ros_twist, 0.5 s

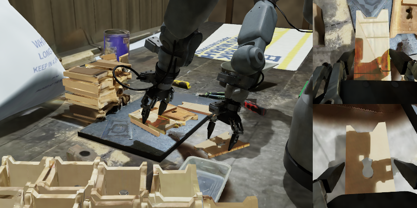R 259 99 10, 15 31 -94, 90 -44 0, 99. L 430 247 126, 33 -7 -94, -22 -97 0, 66. Camera -52 1023 551, 47 -79 -38, -86 -51 0

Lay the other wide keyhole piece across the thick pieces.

right_twist: {linear: {x: -0.005, y: 0.001, z: -0.002}, angular: {x: 0.00, y: 0.01, z: 0.01}}
right_gripper: {position: 0.087}
left_twist: {linear: {x: 0.000, y: 0.000, z: 0.000}, angular: {x: 0.00, y: 0.00, z: 0.00}}
left_gripper: {position: 0.025}
